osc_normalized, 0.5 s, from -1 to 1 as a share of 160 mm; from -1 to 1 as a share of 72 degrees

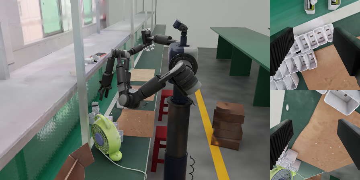R 447 -186 127, 2 45 -89, -87 -43 -24, 59. L 530 128 224, 24 -9 -97, -37 -93 -1, 52. Camera 84 1706 874, 13 -93 -34, -99 -14 0

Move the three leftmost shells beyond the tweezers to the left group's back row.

[-0.353, -0.424, -0.178, -0.150, -0.015, 0.420, -0.64, 0.000, 0.000, 0.000, 0.000, 0.000, 0.000, -0.46]
